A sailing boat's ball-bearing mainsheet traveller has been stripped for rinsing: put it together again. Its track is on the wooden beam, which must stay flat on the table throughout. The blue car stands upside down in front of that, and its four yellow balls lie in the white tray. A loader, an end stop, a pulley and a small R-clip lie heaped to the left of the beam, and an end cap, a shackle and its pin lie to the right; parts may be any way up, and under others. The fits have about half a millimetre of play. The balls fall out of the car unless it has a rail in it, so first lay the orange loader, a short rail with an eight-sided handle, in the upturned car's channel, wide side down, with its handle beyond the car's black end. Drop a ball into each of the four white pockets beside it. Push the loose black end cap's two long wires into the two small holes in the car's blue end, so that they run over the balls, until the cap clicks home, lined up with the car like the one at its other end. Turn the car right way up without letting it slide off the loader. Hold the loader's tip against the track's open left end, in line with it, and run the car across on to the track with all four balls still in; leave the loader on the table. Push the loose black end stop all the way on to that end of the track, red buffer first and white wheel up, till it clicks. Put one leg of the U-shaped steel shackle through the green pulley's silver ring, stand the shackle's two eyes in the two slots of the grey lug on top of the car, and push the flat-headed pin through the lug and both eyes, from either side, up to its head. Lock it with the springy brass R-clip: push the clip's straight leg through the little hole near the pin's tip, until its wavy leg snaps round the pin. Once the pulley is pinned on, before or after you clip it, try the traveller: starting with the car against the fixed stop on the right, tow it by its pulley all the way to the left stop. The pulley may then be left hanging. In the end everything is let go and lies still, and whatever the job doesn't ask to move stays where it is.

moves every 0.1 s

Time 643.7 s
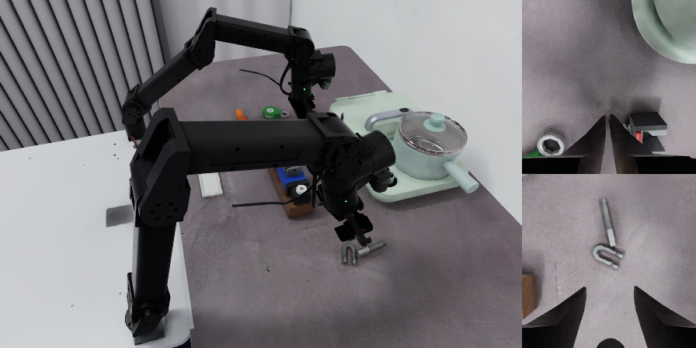C546 R541644350525597506525500403045 L531667468508600501526499404005

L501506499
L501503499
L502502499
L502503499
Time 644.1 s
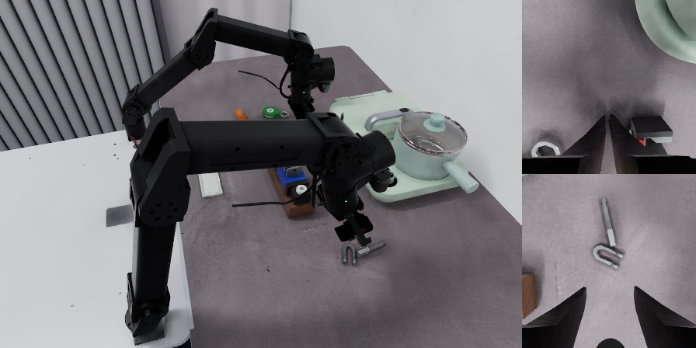C546 R541644350525597506525500403045 L530670468508600501526499403005

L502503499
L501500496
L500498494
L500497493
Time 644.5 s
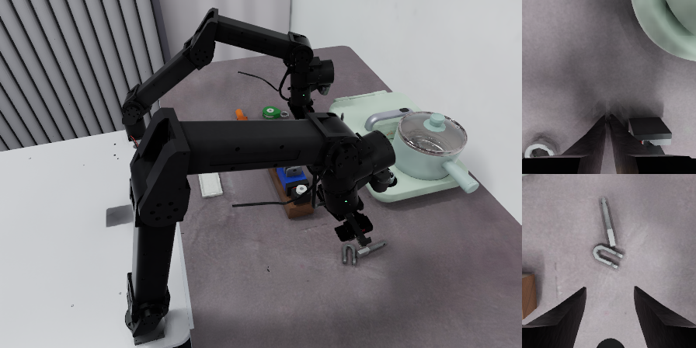C546 R541644350525597506525500403045 L530670466508600501526499403005

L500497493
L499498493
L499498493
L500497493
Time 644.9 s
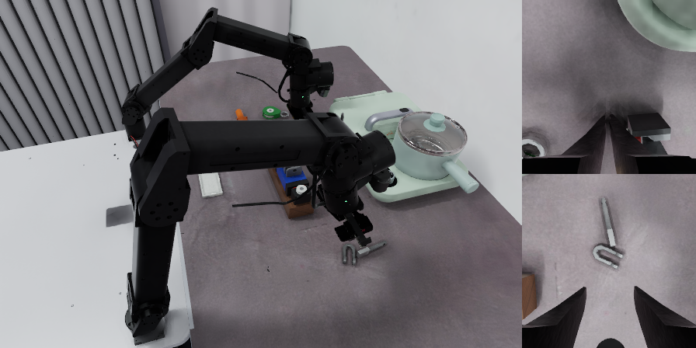C546 R541644350525597506525500403045 L530670464508600501526499403005

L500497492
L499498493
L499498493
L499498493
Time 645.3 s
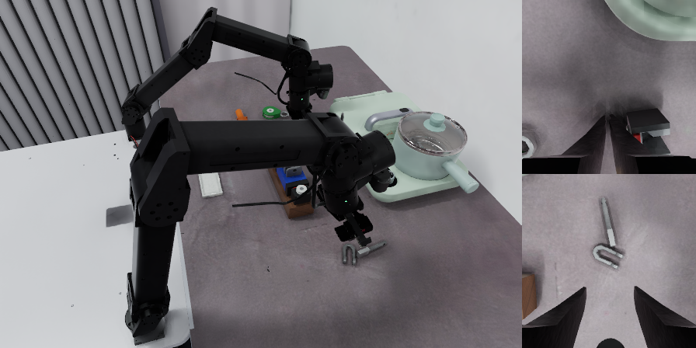C546 R541644350525597506525500403045 L529670461508600501526499403005

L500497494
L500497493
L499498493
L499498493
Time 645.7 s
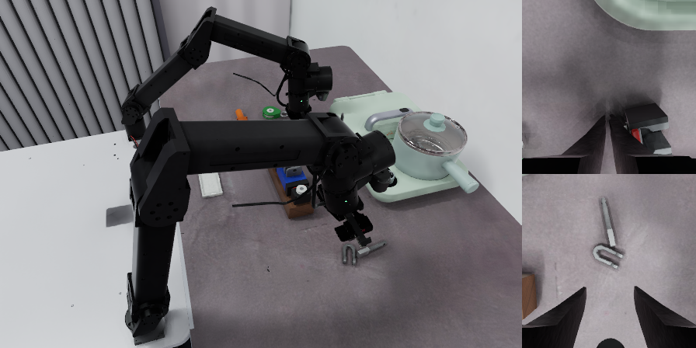C546 R541644350525597506525500403045 L528670459508600501526499403005

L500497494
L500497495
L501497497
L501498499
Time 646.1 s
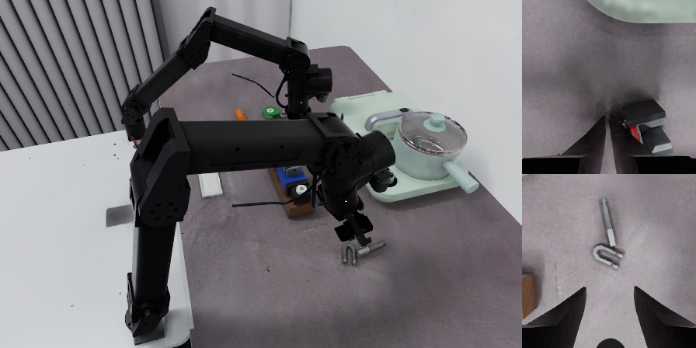C546 R541644350525597506525500403045 L528670457508600501526499403005

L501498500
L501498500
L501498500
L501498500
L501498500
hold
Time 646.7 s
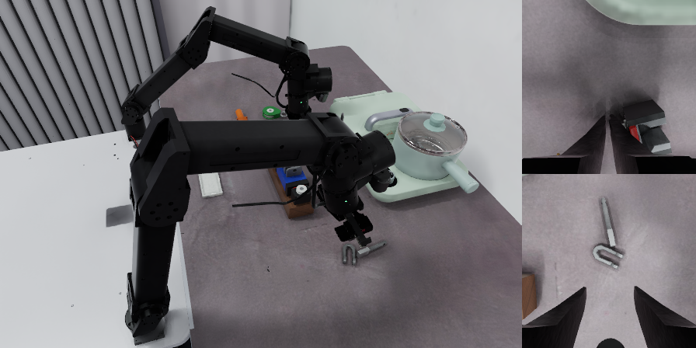C546 R541644350525597506525500403045 L528670457508600501526499404005

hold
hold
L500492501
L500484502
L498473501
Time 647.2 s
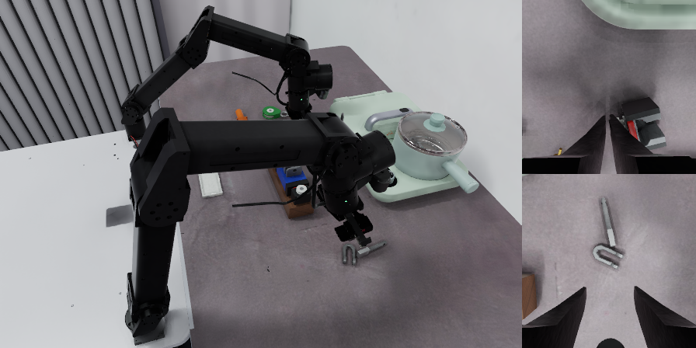C546 R541644350525597506525500403045 L528666457509600501526498404005

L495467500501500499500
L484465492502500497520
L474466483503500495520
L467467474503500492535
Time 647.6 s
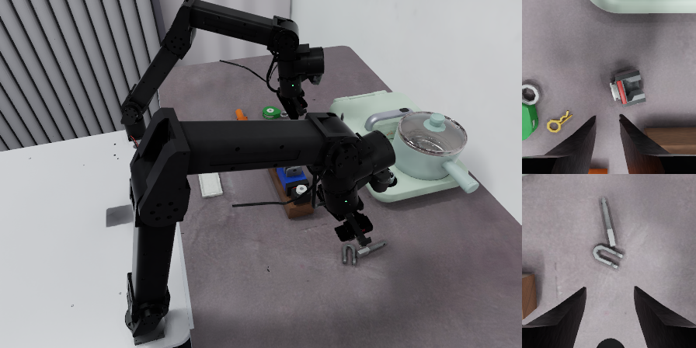C546 R541644350525597506525500403045 L521653452514599503526499403028

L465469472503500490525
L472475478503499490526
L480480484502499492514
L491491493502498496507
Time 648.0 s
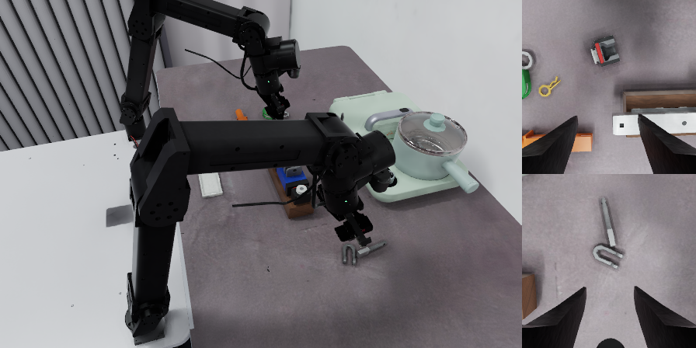C546 R541644350525597506525500403045 L510644443524597505525498403059

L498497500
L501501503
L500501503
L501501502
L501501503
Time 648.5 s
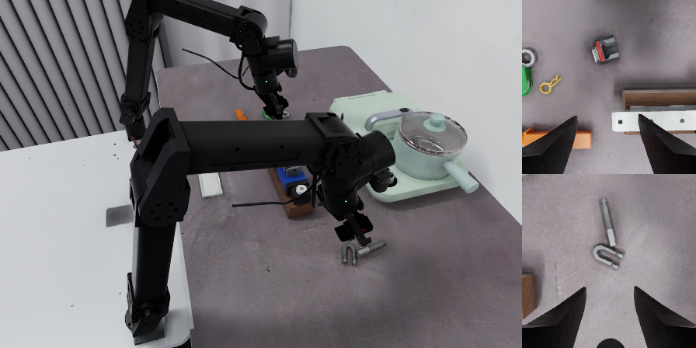C546 R541644350525597506525500403045 L510644443525597506526499403059

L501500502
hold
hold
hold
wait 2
